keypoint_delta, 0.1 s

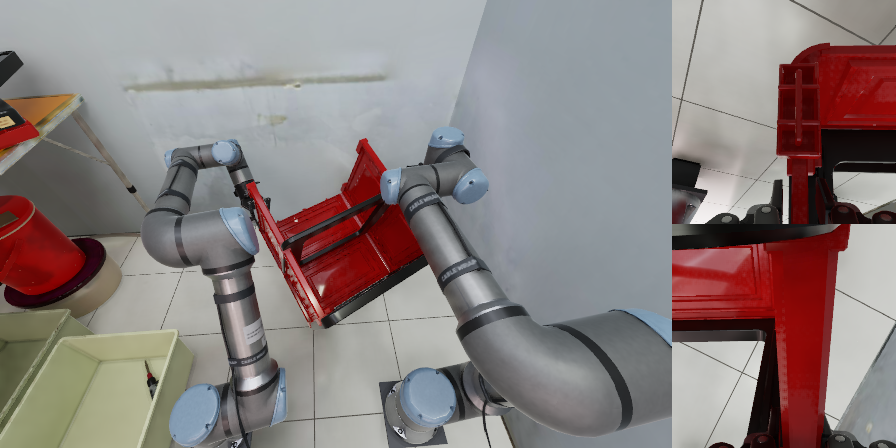R 256 640 593, -1 100 2, 85 0 52, 26. L -297 758 714, 33 78 -54, 85 0 52, 26. Camera 1062, -1 73 68, 100 1 0

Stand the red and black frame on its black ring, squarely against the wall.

R512500481514500526471500498 L510475500470509494514509522
